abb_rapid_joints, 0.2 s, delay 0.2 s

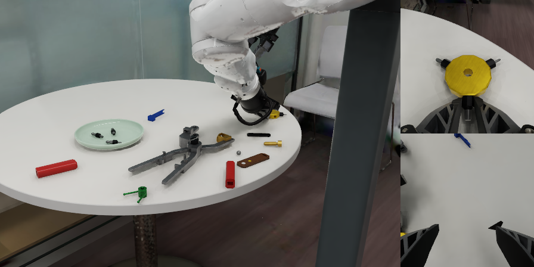R joints -6 -20 -10 -59 44 5 67, 480 -418 150, 29 50 -82, 86 -51 0, 67. L joints 26 -104 20 -48 -62 16 -21, 355 -314 12, -2 -71 -71, -100 3 -1, 13. Camera -180 770 465, 53 -75 -39, -82 -58 0
T_ROB_R: MoveAbsJ [-5.9,-19.6,-10.0,-59.0,43.8,5.3,67.2], vmax, fine, tool0;
T_ROB_R: g_MoveTo 67.2;
T_ROB_L: MoveAbsJ [25.5,-104.0,19.7,-48.0,-62.5,15.6,-20.6], vmax, fine, tool0;
T_ROB_L: g_MoveTo 12.7;

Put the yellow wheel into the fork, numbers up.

T_ROB_R: MoveAbsJ [-7.5,-17.4,-9.5,-64.1,50.3,11.6,66.4], vmax, fine, tool0;
T_ROB_R: g_MoveTo 67.9;
T_ROB_L: MoveAbsJ [25.2,-94.3,15.3,-59.9,-67.8,17.5,-17.9], vmax, fine, tool0;
T_ROB_L: g_MoveTo 0.0;
